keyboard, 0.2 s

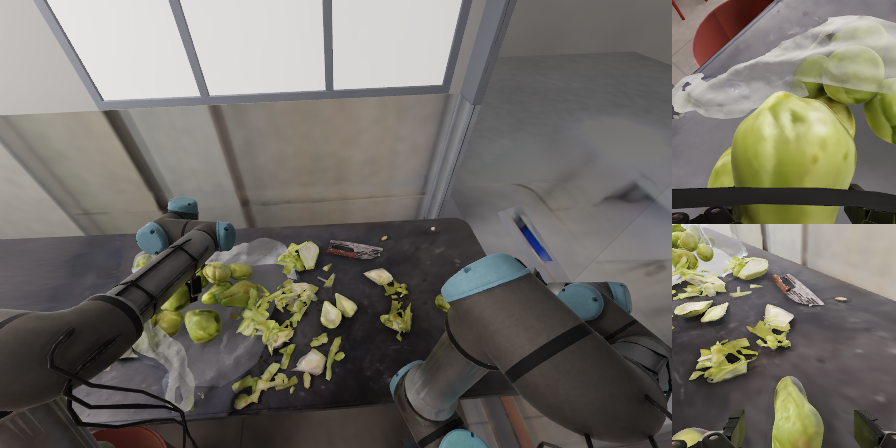R 454 811 479, -60 67 43, 61 4 79, 87. L -488 827 502, -17 92 -37, -72 14 68, 81. Camera 974, -1 71 70, 100 1 0

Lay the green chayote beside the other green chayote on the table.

L> x40
